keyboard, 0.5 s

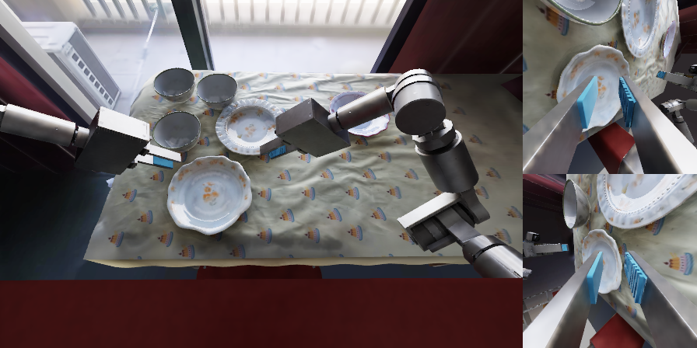R 24 454 300, -70 71 8, 71 70 9, 25. L -210 458 276, 67 73 16, 71 -68 15, 24. Base. Head 0 62. Camera 569, 1 88 47, 100 -1 0

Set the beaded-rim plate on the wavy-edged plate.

R> d10 r7 w21 i2 e1 l3 z27 L> d17 r12 w17 q4 j4
